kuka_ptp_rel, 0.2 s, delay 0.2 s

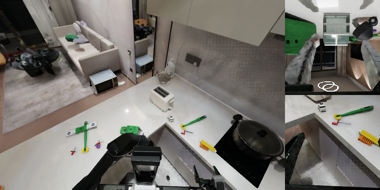R joints 0 1 0 0 1 1, 132 -329 216, 98 2 -18, 2 -100 -1, 101. L joints -52 139 -91 59 53 60, 308 139 59, 43 64 -64, -83 56 0, 65. Camera -50 2 966, 70 3 -72, 4 -100 0

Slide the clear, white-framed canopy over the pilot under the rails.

L: PTP_REL {A1 1.38, A2 -0.67, A3 1.90, A4 -3.33, A5 -0.58, A6 2.65}
L: GRIP(65.6)
